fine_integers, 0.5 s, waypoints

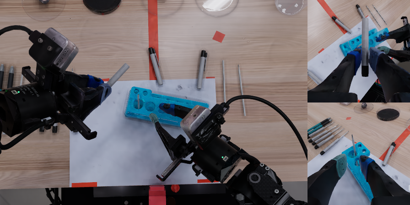R 219 -4 110, 63 70 -33, 69 -70 -18, 17. L 250 77 184, 30 -70 -65, -62 -66 43, 9. Camera 157 8 698, 13 -1 -99, -3 -100 0
21913,-384,11022,-20700,-6943,-13498,1745,25043,7748,18433,22825,-6763,7014,917

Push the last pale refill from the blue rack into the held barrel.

21975,-73,10222,-20527,-7788,-13753,1669,25044,7759,18424,22824,-6758,7007,0
